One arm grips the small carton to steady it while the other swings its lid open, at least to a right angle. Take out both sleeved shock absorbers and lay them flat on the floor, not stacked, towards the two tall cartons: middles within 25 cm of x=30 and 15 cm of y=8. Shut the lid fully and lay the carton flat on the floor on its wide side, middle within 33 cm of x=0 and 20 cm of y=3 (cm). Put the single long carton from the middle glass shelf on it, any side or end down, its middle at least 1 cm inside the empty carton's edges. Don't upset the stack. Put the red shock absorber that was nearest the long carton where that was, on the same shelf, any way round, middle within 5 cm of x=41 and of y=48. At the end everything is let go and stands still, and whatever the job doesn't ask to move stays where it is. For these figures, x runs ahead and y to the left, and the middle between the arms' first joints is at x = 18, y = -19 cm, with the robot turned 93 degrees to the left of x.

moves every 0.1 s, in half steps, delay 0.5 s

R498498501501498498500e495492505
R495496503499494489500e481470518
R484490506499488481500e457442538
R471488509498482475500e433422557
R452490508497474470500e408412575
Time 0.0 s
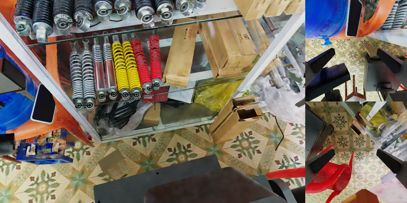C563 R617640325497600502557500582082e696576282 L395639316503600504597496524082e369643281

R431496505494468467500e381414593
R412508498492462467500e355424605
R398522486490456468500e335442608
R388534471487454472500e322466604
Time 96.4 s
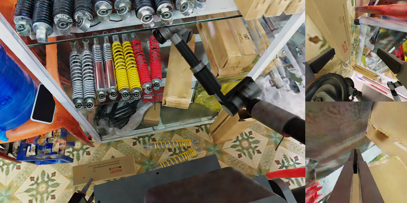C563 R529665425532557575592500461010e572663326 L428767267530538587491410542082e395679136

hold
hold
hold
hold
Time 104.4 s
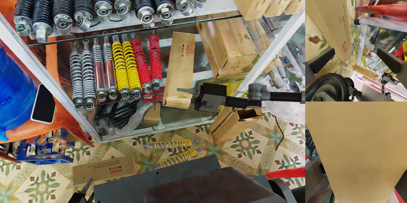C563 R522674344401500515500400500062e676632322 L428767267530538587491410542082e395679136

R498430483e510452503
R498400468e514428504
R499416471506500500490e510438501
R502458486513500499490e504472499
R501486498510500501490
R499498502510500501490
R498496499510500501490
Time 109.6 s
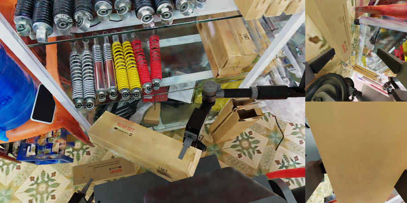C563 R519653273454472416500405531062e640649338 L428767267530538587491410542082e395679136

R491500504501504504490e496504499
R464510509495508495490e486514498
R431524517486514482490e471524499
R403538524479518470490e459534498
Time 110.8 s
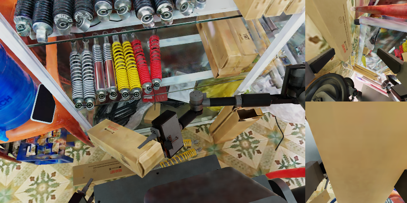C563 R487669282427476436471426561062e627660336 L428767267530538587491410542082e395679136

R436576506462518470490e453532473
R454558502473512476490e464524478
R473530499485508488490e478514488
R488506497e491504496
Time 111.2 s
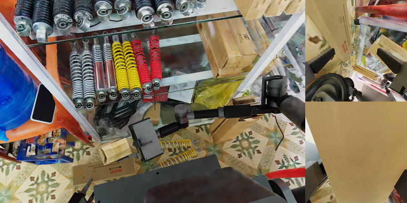C563 R461692290409490459464470588062e614670331 L428767267530538587491410542082e395679136

R496496499
R498496499
R498494499
R498494499
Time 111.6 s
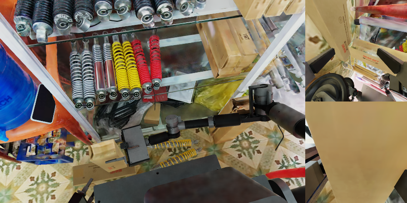C563 R450708292404502472472500596062e605676326 L428767267530538587491410542082e395679136

R500494500
R501494498
R499496498
R498496499
R498494499
R499494498
R499496498
R500496500
R500494500
R498494499
R498496499
R499496498
R501510496501498502490e500508492
R506540491503498505490e500528475
R507548489e502532469
R504526493e500518484
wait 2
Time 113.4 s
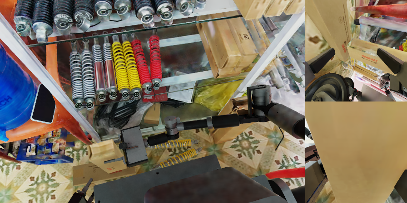C563 R449709291404502473473501596062e604677325 L428767267530538587491410542082e395679136

hold
hold
R500498500502500501521
R500498500502500501521
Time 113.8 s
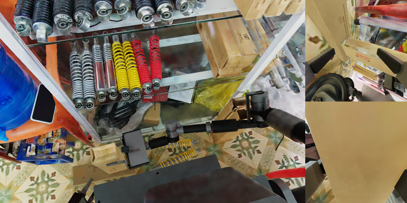C563 R450715290404500472472499596062e604681321 L428767267530538587491410542082e395679136

R498496499500500500515
hold
hold
hold
hold
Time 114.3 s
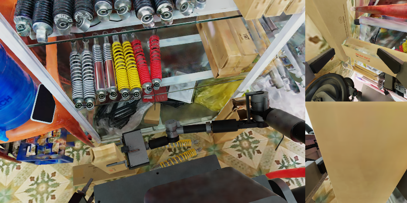C563 R450714289404499471471499596074e604681321 L428767267530538587491410542082e395679136

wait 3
R507480504e510490511
R524434512e530462537
R538406512e544440555
R535424507e536448545
R518468503e516476519
R503494503
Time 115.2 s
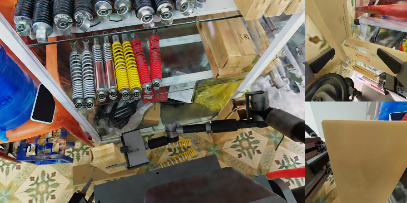C563 R449713289404499472472499596082e604681321 L428767267530538587491410542082e395679136

hold
hold
hold
R498500499e501506496
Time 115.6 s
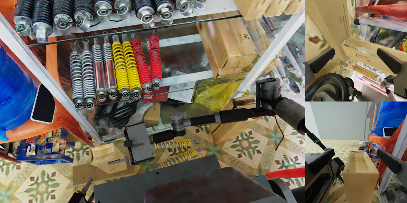C563 R455697292404499472472499596082e611671330 L428767267530538587491410542082e395679136

R490494497504504501500e500512492
R482484497510510501500e497518487
R474474497513514499500e494522482
R471464501515518500500e492528475
R473454509516522500500e493534471
R476446521518526501500e492536469
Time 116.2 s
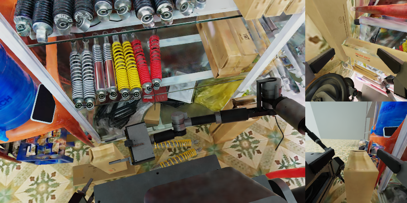C563 R455697292404500472472498596082e611671330 L428767267530538587491410542082e395679136

R483440533519530499500e491538464
R495436544517532498500e491536463
R505434553517534498500e491534463
R515438560514534495500e491532463
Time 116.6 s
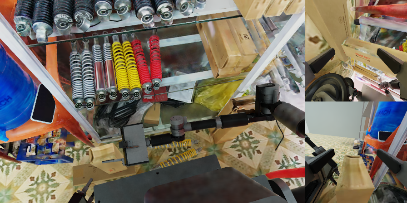C563 R450692293401503484484488598082e610676326 L428767267530538587491410542082e395679136

R526442560509532496500e493530465
R530450560507530496500e494526469
R532462552507526496500e494520474
R527472538504520499500e497514481
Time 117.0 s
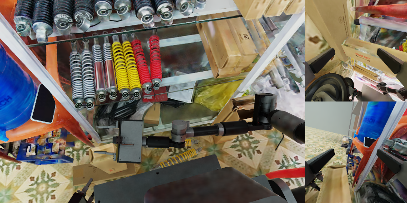C563 R447680301401506508507474596082e609684319 L428767267530538587491410542082e395679136

R517484521502512499500e499508489
R507494506e499504496
hold
hold
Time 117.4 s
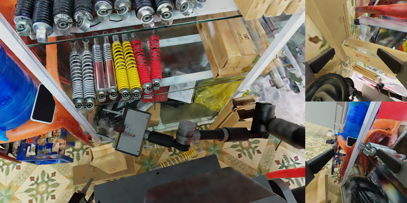C563 R453670314406508532527466590082e607689312 L428767267530538587491410542082e395679136

hold
hold
R497492518499504502500e494500500
R497470565498518501500e472500497
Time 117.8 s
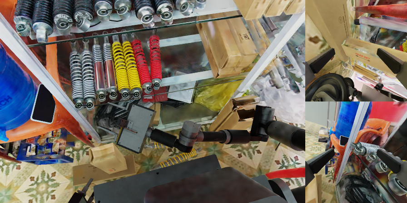C563 R456667318408509539534464587082e606691310 L428767267530538587491410542082e395679136

R501444624495538503500e443502489
R515422671492554506500e416502482
R543418697483564508500e401496476
R577432704473572509500e388490471
R606458687461576508500e381482465
R625492653452574510500e382474463
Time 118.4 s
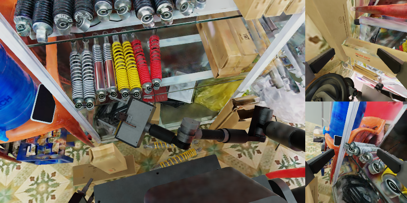C563 R456665324411509544539465585082e604691309 L428767267530538587491410542082e395679136

R628524610447568511500e392470461
R619552566444558508500e404466463
R596560527449546507500e420466467
R567552503459534506500e441472474
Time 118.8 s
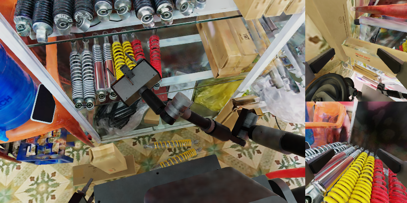C563 R469649370446517583580478556082e582690304 L428767267530538587491410542082e395679136

R535534495474520504500e465482485
R511512497491508502500e487492495
hold
hold
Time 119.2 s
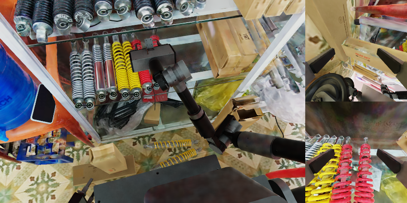C563 R496656391486549586598497517082e561684297 L428767267530538587491410542082e395679136

hold
hold
R500500500500500500480
R498500499500498500480
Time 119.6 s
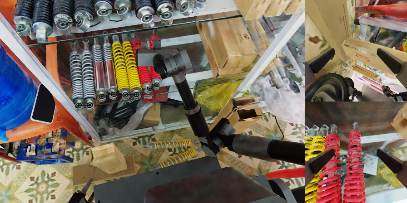C563 R503662391496562579600500505082e554681294 L428767267530538587491410542082e395679136

R500500500500500500495
hold
hold
hold
hold
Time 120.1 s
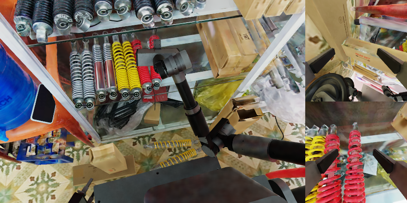C563 R503662391496562579600500505065e554681294 L428767267530538587491410542082e395679136

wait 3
R496528507e519512505
R493584519500498500500e556534515
R497600518e566538515
R504556509e537520508
R503512503
hold
hold
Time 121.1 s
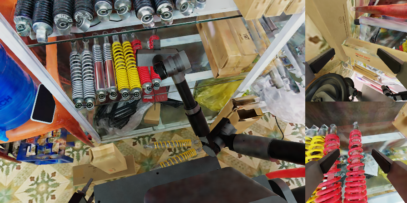C563 R502666392495561579600502505062e556682294 L428767267530538587491410542082e395679136

hold
R500500500500498500493
R500500500500498500493
R500500500500500500485
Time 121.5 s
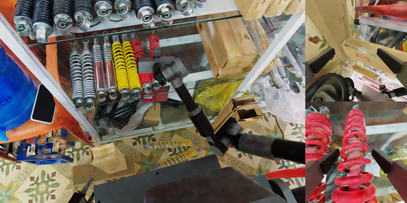C563 R502678394496562578600500505062e563686296 L428767267530538587491410542082e395679136

R500500500500500500485
R500500500500500500485
R500500500500500500485
R500500500500500500485
R500500500500500500493
R500500500500500500493
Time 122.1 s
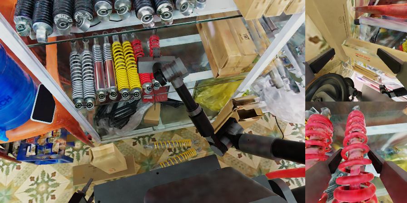C563 R502677394495562578600501506044e563686296 L428767267530538587491410542082e395679136

R500500500500500500493
hold
hold
hold
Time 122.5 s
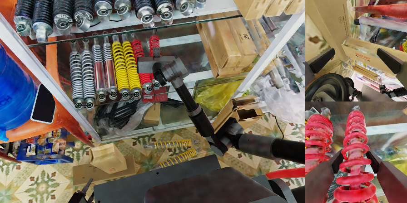C563 R502677394495562578600501505039e563686296 L428767267530538587491410542082e395679136

R512488503e500498506
R531468506e506494516
R535462507e506494516
R517476505e502496509
R503492503
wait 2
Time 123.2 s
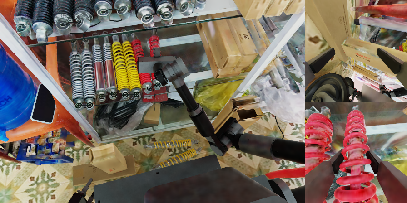C563 R503676393495563578600500506039e564686296 L428767267530538587491410542082e395679136

hold
R531504508e515510500
R605510523498500501490e547532494
R663512532e571546490
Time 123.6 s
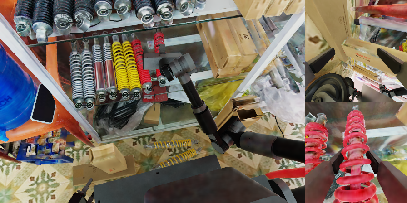C563 R507673394495563578600500505039e566687298 L428767267530538587491410542082e395679136

R642506525502502499490e563538490
R568502509e531518494
R514500502
hold
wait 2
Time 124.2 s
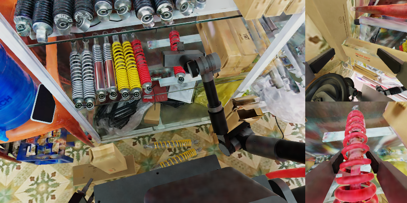C563 R529674399495563577600501506039e573692297 L428767267530538587491410542082e395679136

R506508502e505504497
R516522502e517512490
R518526501e520514489
R512516501e510508494
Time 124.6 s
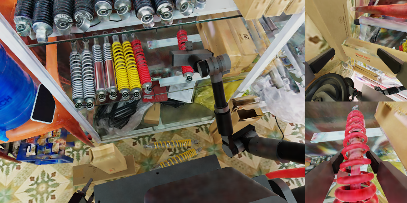C563 R534674400495563578600500506039e577694296 L428767267530538587491410542082e395679136

R504504501
hold
hold
hold
R500500500500500500525
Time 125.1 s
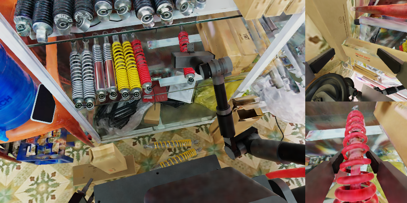C563 R536677400495562578600500506039e580695295 L428767267530538587491410542082e395679136

R500502500500500500525
R498502499498500499510
R499500498
R500500500
hold
